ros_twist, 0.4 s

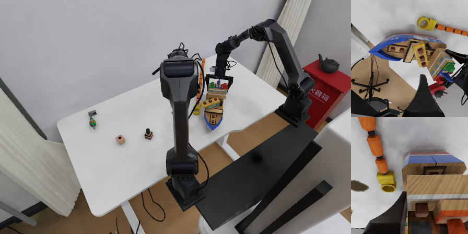R 340 -187 102, -35 33 -88, -71 -71 1, 95. L 300 11 261, 1 -45 -89, 88 -42 22, 52. Camera -257 508 932, 53 -37 -77, -57 -82 0

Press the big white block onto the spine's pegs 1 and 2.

right_twist: {linear: {x: -0.001, y: 0.001, z: -0.001}, angular: {x: 0.00, y: 0.00, z: 0.00}}
right_gripper: {position: 0.054}
left_twist: {linear: {x: 0.000, y: 0.000, z: 0.000}, angular: {x: 0.00, y: 0.00, z: 0.00}}
left_gripper: {position: 0.052}
